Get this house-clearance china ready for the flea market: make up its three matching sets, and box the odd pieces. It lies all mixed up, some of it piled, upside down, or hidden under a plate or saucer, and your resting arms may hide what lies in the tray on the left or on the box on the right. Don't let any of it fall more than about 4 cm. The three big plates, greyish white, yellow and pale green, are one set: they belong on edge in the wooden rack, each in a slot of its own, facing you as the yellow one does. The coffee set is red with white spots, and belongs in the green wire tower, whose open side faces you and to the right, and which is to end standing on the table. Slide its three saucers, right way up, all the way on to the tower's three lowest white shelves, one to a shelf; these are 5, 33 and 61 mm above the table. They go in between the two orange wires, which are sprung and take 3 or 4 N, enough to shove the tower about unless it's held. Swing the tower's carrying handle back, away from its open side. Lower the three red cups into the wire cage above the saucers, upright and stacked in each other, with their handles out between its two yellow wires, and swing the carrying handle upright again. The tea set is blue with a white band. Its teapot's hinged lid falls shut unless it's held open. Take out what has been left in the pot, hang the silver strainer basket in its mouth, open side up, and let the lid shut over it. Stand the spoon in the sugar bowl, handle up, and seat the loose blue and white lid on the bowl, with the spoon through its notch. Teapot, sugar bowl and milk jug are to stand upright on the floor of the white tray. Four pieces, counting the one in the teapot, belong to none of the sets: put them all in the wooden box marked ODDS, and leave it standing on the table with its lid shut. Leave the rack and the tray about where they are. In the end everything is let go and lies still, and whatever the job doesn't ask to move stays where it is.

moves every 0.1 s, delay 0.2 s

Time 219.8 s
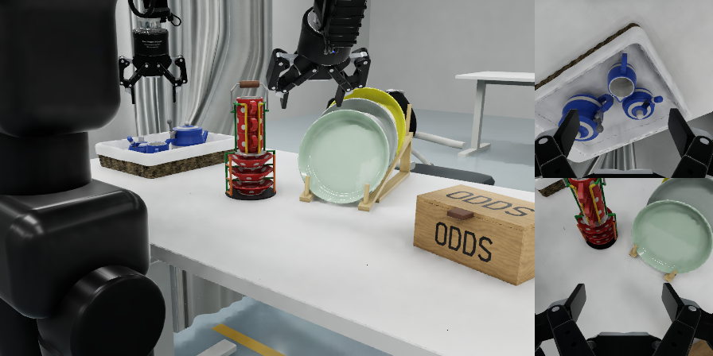C515 R518527460489576564598499518086e535442369 L434538545496598520596498527087e413426506

hold
hold
hold
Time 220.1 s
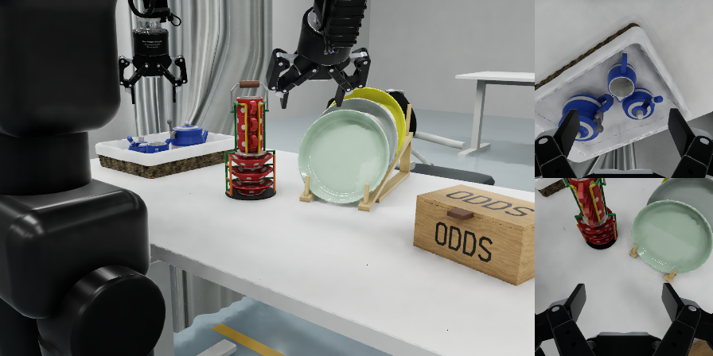C515 R518527460489576564598499518086e535442369 L434538545496598520596498527087e413426506

done
